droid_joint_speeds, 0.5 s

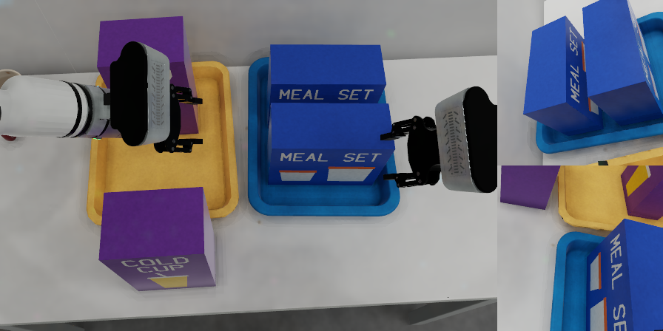R joints 55 43 20 103 -70 25 -65, 365 -199 199, 31 40 -86, 95 -3 33, 50. L joints -39 -85 -69 -88 107 -58 65, 435 82 210, 35 -53 -77, -89 6 -45, 51. Camera 98 24 772, 42 -3 -91, -7 -100 0

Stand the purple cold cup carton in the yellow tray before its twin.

[0.46, 0.09, -0.22, 0.21, -0.44, 0.00, 0.85, 0.19, 0.32, 0.27, -0.21, -0.37, -0.25, -0.06, 0.10, 0.20]
